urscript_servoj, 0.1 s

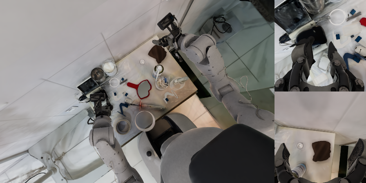R joints -53 -65 80 -111 -64 11 80, 559 -243 253, 79 12 -60, 15 -99 0, 121. L joints 79 -77 -88 -120 69 -20 -75, 461 200 136, 65 -27 -71, -48 -87 -11, 25. Camera 313 74 995, 9 -6 -99, -57 -82 0
servoj([-0.9170, -1.1427, 1.3950, -1.9426, -1.1216, 0.1883, 1.3966]) # right
rq_move(0) # right
servoj([1.3786, -1.3471, -1.5301, -2.0949, 1.2126, -0.3458, -1.3059]) # left
rq_move(201) # left

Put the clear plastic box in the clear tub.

servoj([1.2686, -1.2527, -1.4362, -2.0212, 1.1212, -0.4006, -1.3601]) # left
rq_move(213) # left
